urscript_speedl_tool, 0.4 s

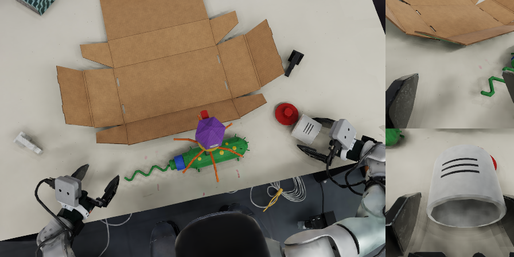R 281 910 247, -80 41 45, 50 3 86, 72. L -209 870 142, 43 34 84, 90 -28 -35, 81. Camera 933, 0 96 27, 100 0 0

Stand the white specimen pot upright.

speedl(in_tool([-0.001, -0.001, 0.004, -0.01, 0.02, 0.00]), a=5) # right
rq_move(198) # right
speedl(in_tool([0.000, 0.000, 0.000, 0.00, 0.00, 0.00]), a=5) # left
rq_move(0) # left
